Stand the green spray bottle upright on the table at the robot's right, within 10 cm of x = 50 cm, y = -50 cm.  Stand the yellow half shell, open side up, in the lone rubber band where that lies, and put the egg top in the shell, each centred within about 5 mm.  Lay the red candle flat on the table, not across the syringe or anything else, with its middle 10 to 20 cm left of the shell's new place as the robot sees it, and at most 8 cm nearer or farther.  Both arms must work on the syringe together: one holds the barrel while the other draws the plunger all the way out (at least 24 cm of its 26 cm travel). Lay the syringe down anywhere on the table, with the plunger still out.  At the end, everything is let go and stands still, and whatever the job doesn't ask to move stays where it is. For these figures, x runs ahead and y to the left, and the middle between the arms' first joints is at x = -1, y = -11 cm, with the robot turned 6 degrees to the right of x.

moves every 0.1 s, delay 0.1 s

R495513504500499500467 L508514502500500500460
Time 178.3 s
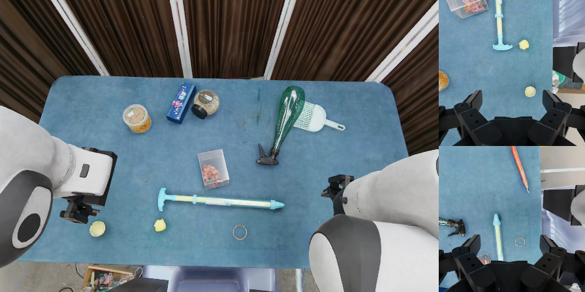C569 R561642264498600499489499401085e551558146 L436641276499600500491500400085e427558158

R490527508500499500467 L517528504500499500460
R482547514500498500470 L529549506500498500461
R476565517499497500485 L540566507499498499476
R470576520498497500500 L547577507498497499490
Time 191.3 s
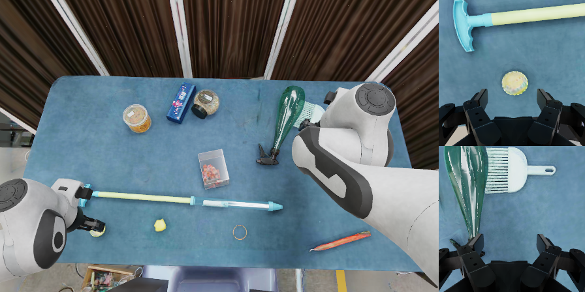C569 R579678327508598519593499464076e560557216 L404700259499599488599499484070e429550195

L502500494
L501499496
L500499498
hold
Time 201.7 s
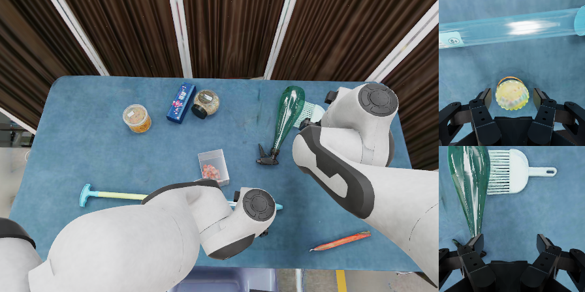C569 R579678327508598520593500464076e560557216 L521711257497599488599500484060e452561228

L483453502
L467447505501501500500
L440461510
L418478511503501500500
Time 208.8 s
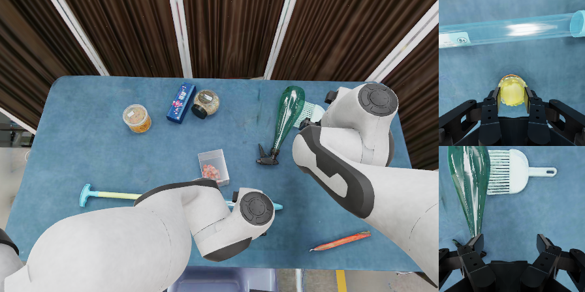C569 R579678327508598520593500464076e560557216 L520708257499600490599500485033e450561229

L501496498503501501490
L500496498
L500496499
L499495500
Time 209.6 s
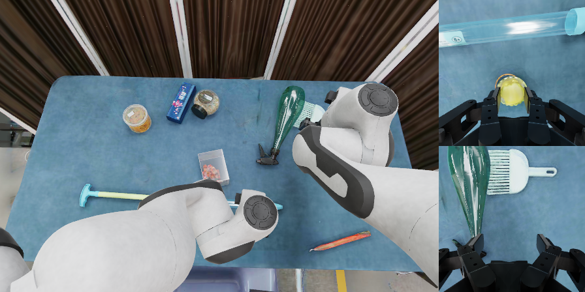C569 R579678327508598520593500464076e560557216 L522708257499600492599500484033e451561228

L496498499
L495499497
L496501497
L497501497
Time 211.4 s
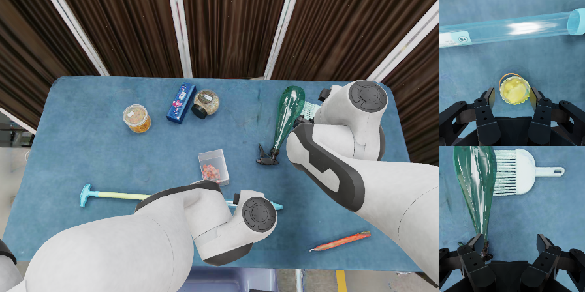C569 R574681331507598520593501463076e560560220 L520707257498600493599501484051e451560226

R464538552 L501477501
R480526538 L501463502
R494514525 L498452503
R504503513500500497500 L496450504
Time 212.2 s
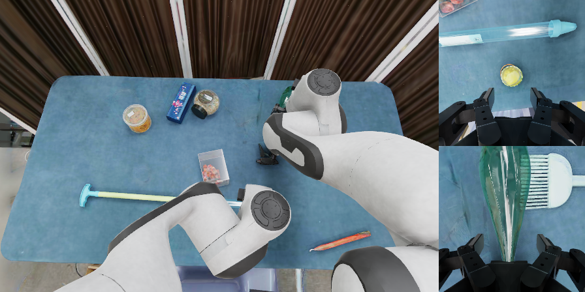C569 R563691346507598520593501463076e558569235 L522688257497600494599502485052e447553209

R501499498 L496502501
R500500498 L496504500498501498500
L496504500498501498500
L497504500
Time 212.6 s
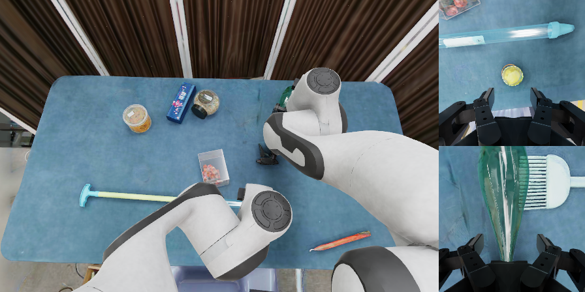C569 R563691346508598519593500463076e558569235 L521688257497600493599502484052e447553207

L499503501
L502501501
L503500500
L503500500
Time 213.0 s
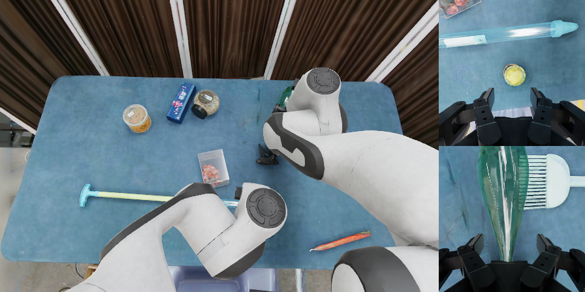C569 R563691346508598519593500463076e558569235 L520689257498600493599501484052e446553207

hold
hold
hold
hold
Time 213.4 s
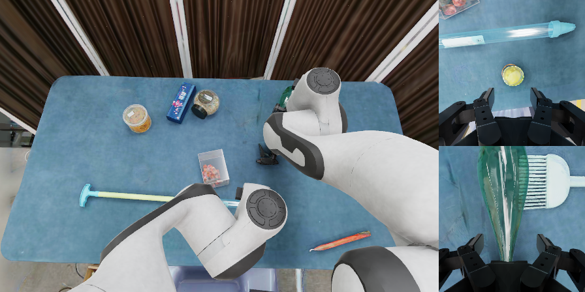C569 R563691346508598519593500463076e558569235 L521688257498600493599500484052e446553207

L501517499500500500514
L502533498500500500514
L502549498500500500513
L504561498
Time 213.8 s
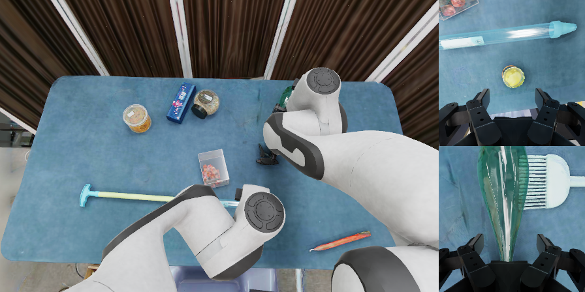C569 R563691346508598519593500463076e558569235 L520693257498600496598501483066e447554212

L506558497497499500500
L507550497496499500500
L507539498497499501500
L508530501
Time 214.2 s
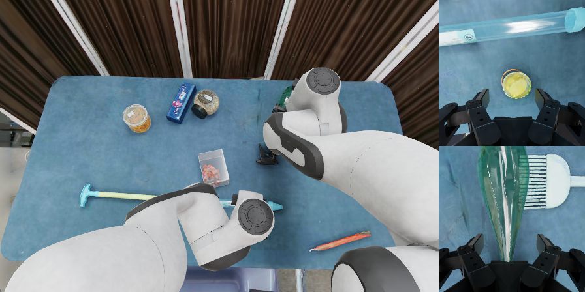C569 R563691346508598519593500463076e558569235 L519707255499600493599499483066e450559225

L509518504
L509511504
L508506504
L506505505
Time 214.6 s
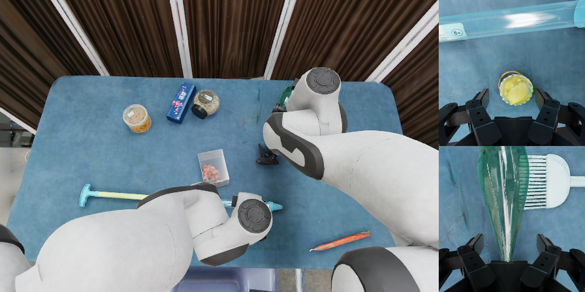C569 R563691346508598519593500463076e558569235 L520711255499600492599499483066e451561229

L505505505
L505505505
L505505503501499501460
L504505501500500501460
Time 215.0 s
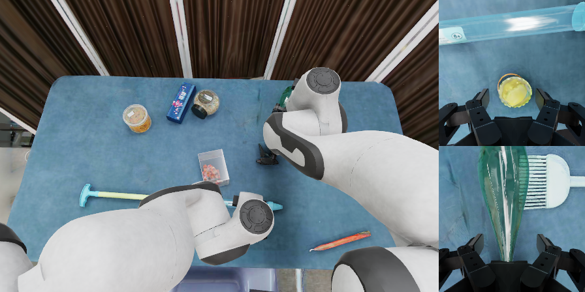C569 R563691346508598519593500463076e558569235 L520711256499600493599500483065e452562230

L502504500499500501460
L500502500499500501460
L498500499499500501460
L497500499499500501460
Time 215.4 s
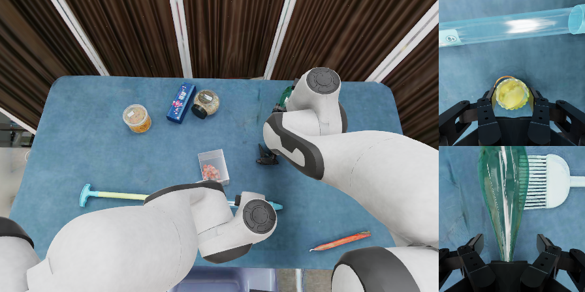C569 R563691346508598519593500463076e558569235 L522711257499600494599500484045e453562231

L497497499499500501460
L496495499
L494495500
L492495501
L492497501
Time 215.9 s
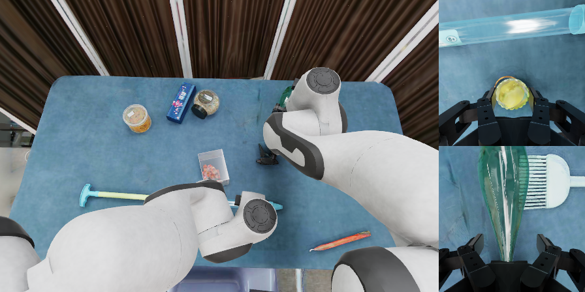C569 R563691346508598519593500463076e558569235 L522711257499600493599500484045e452562231

L492499501
L493499501
L493499501
L493499501
L493499501
L493498501
L493498500
L493499500
L494499499
L495499498
L497499497
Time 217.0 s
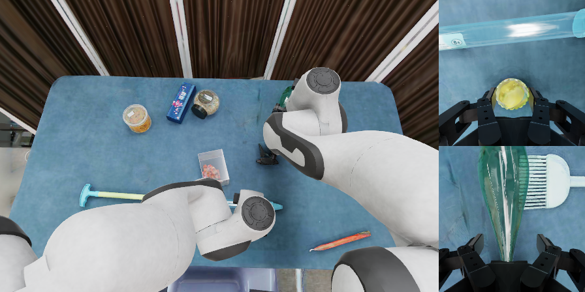C569 R563691346508598519593500463076e558569235 L520711258498600493599501484045e452562231

L498499496
L499499496
L499499496
L499499496
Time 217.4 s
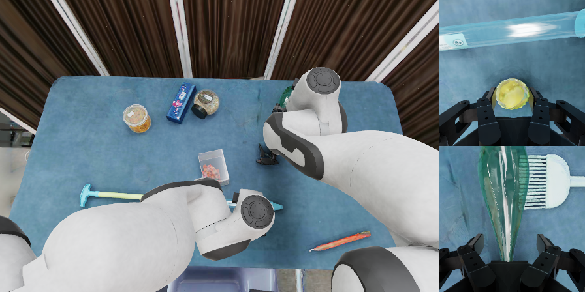C569 R563691346508598519593500463076e558569235 L520711258498600492599501484045e452562231

L499499496
L499499497
L499499498
hold
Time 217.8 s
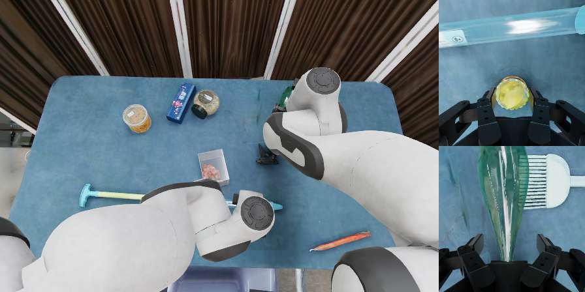C569 R563691346508598519593500463076e558569235 L520711257498600492599501483045e452562231

hold
L501499502
L501499502
L501499502
L501499502
L501499502
L501499502
L501499502
L501499502
L501499502
L501499502
L501499502
L501499502
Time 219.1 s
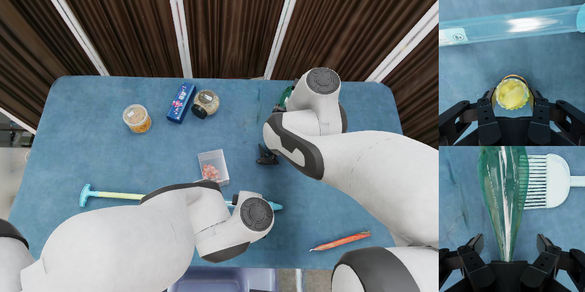C569 R563691346508598519593500463076e558569235 L520711257498600492599501484045e452562230

hold
hold
L502499500
L502499500
L502500500
L502500500
L502500499
L502500500
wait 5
L501500501500500500515
L501501500500500500515
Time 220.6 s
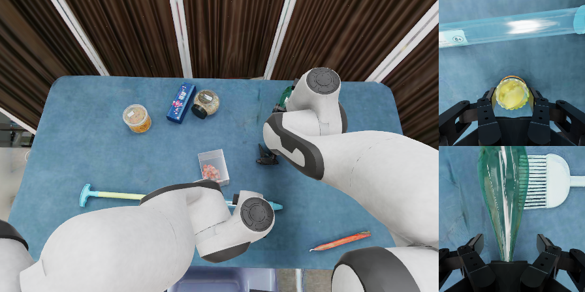C569 R563691346508598519593500463076e558569235 L520711257498600493599501483045e452562230

L500502500500500500515
L500502500500500500510
L500488500
L500474500
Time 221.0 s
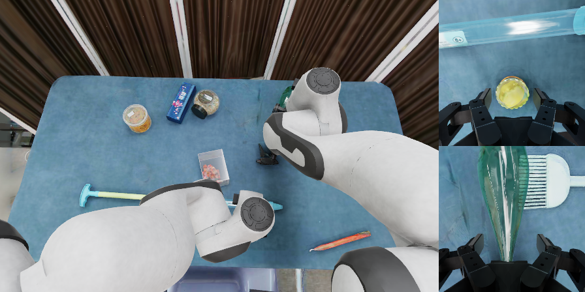C569 R563691346508598519593500463076e558569235 L520711257498600493599501484060e451561229

L500457499
L497443501
L493439502
L490441503502502502500
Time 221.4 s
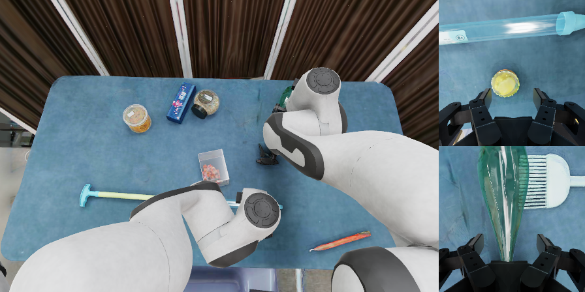C569 R563691346508598519593500463076e558569235 L523699256500600491599498485060e449557220

L488460503502502502500
L489478502502502502500
L490494501
L491503498
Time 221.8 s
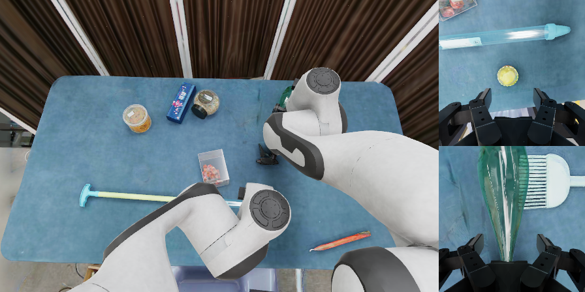C569 R563691346508598519593500463076e558569235 L522687258499600495599500484060e447553208

L491506497
L492506498
L494505499
L497503499
